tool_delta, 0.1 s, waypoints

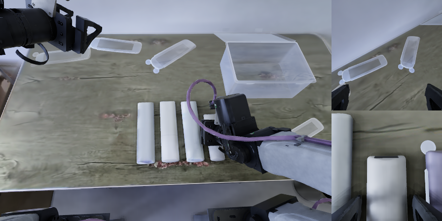R 163 543 230, -4 85 52, 100 2 4, 54. L -179 292 378, 45 48 75, 85 4 -53, 80. Camera 557, 3 88 47, 100 -3 0

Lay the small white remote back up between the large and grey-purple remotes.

R504500493500498499501 L499500500500500500501
